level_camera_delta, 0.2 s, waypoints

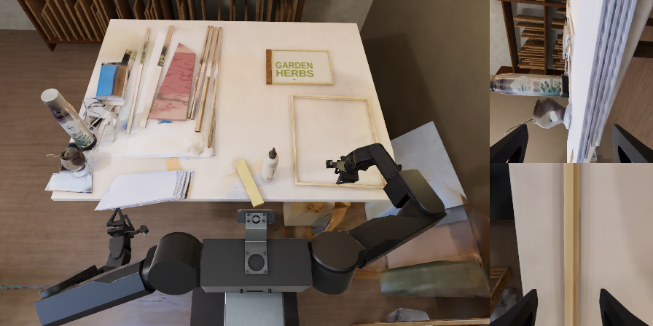R 417 1125 568, -25 97 0, 3 1 100, 47. L -470 1168 416, -19 6 98, 10 99 -4, 64. Camera 1208, 2 87 49, 100 -2 0

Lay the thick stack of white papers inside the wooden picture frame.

R499501500500500501501 L484524495505505510499
